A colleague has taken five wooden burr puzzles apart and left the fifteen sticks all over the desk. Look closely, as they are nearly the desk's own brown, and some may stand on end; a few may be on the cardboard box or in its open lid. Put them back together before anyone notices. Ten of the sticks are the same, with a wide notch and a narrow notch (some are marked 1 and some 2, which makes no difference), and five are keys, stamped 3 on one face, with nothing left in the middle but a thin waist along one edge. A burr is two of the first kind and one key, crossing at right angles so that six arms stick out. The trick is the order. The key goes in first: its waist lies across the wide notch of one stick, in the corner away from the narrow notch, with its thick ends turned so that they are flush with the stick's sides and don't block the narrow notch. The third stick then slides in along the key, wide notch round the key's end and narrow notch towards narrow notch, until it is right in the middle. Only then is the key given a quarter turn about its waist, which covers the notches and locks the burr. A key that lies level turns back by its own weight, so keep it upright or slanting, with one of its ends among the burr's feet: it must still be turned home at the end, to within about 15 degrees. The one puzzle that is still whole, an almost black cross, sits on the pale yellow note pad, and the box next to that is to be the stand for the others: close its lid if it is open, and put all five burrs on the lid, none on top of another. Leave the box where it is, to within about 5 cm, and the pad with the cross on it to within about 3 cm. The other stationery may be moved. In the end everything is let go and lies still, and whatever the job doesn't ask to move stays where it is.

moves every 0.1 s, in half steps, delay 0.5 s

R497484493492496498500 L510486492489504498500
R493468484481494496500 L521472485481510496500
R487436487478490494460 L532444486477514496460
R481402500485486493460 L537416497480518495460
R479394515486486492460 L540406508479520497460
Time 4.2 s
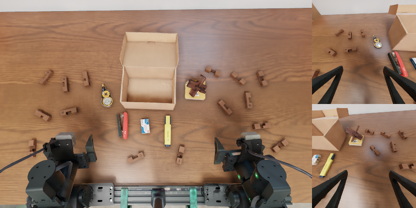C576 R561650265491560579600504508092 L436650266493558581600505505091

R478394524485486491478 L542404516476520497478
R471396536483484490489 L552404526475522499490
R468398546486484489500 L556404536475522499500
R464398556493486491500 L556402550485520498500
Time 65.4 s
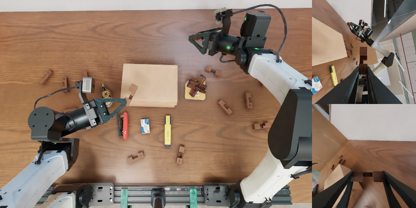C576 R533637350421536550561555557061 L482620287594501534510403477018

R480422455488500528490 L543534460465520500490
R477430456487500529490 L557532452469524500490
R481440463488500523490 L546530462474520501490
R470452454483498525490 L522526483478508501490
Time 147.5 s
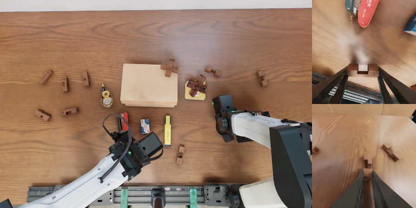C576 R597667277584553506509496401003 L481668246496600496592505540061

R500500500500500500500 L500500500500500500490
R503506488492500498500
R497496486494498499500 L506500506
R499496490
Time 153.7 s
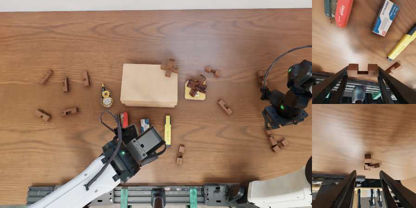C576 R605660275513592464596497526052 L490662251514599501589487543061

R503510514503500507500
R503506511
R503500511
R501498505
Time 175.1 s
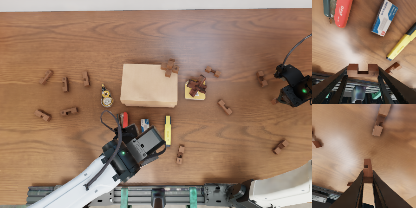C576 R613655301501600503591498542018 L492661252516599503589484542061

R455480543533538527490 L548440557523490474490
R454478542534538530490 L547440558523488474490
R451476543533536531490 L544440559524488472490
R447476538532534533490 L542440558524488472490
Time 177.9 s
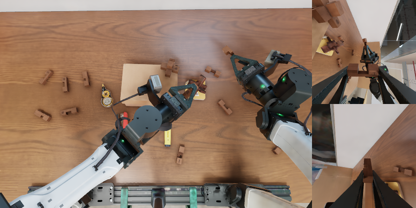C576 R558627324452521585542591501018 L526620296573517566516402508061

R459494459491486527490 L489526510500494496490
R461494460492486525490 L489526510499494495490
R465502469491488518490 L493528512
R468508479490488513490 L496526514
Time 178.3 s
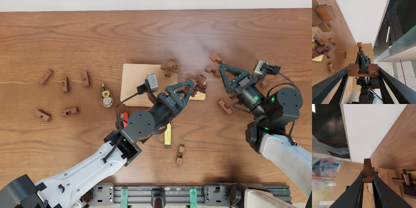C576 R547624315440507580519598505018 L525619298573504568505400501061

R472508485493490508490 L498524515
R477508488494492506490 L499516513
R481510489495492504490 L499508513
R485512491495494504490 L502502513
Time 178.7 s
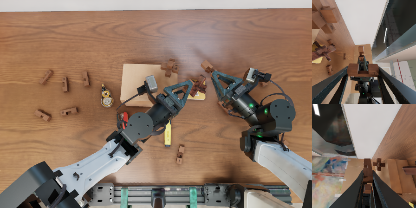C576 R542623309435502576506600503018 L525622299572501569501400500061

R484514492496494502490 L503502514500498500490
R482518491493494503490 L505498515
R487518494492496502490 L505494515
R492516498495498501490 L503492514
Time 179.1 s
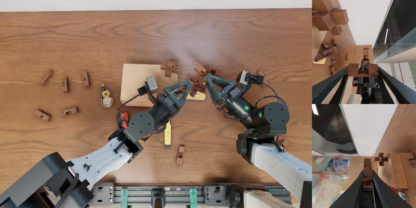C576 R537623307431501573502600500018 L525626301572503570503400501061

R498514499 L503490511
R500514500 L503488511
R500514500 L503488511
R500514500 L503488511
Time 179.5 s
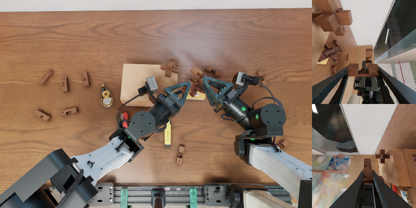C576 R535623306429501571501600500018 L525628301571504570503400502061

R500510500 L502490508
R500506500 L502494504
hold
hold
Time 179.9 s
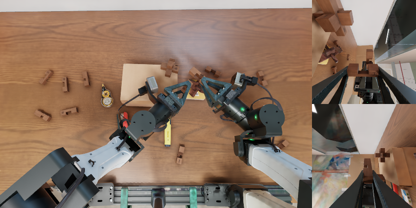C576 R534624305429501570500600499018 L525628302571504570503400502061

hold
hold
L506500506499498497490
L511498509
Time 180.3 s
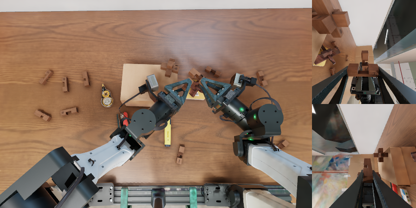C576 R534625306429502570500600498018 L525626303571503570502400501061

L513498510498498496490
L512494507499498495490
L513496506496498495490
L516500505496498495490
L513500501
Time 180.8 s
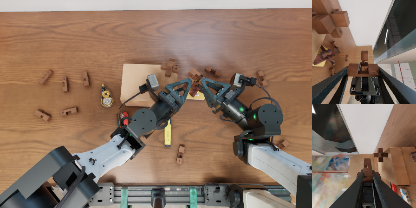C576 R534625306429502570500600498018 L526627304571503571502400502061

L508502498
L506502494
L506500494
L507500492
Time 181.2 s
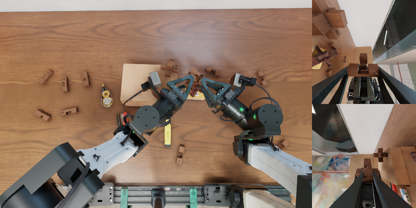C576 R534625306429502570500600498018 L528625306570501572500400502061

L507500492
L506500494
L503500495
hold
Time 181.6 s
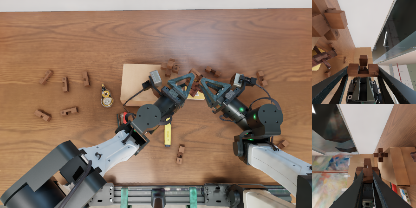C576 R534625305429502570500600498018 L528626306569501572499400503061

hold
hold
hold
R496500500500498500490 L497500501
R492500498 L496500502
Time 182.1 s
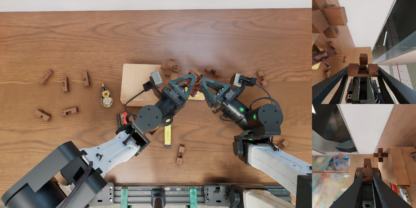C576 R534625305429502570500600498018 L529626306569501572499400503061

R486500496500494500490 L495500504
R481498493500492500490 L494500506500498500490
R479498492500492500490 L494500506
R477496491500492500490 L493500508
R479496492500492500490 L493500508
R484496492500494500490 L490498508
R485496493500494500490 L488498512500496500490
R485496493500494500490 L485498514
R485496493 L482498517
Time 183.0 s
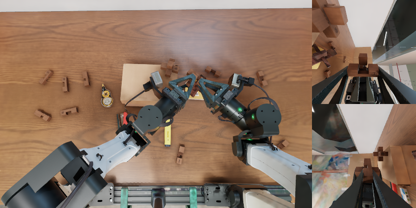C576 R532626305427502568500600498018 L529626306569502572499400503061

R489496496 L484498516
R492496498 L488498512
R495496497 L491498507
R497496498 L491498507
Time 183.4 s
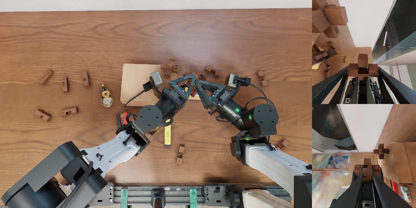C576 R530626304426502567501600498018 L528626306569502572499400503061

R497496498 L494498506
R497496498 L496498502
R497496498
R497496498
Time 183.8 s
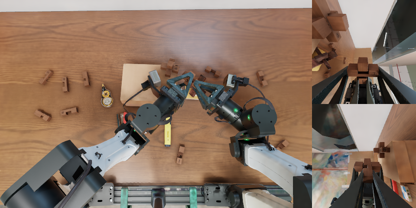C576 R529626304425502566501600498018 L527626307568502573499400503061

R498496499
hold
hold
hold
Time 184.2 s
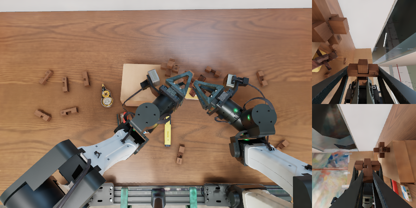C576 R529626303425502566501600497018 L526626308568502573499400503061

hold
hold
L500498500500498500530
L500498500500498500530
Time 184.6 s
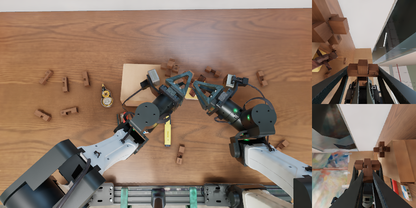C576 R529626303425502566501600497018 L526626308568502573499400503061

L500498500500498500524
hold
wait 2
L494498487
L484498476
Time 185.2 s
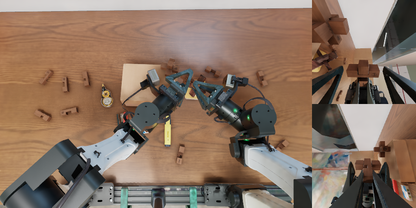C576 R529625303424502565501600497018 L526626308568502573499400503090

L470500461
L461508448
L455516454491498507500
L451526466483494513500
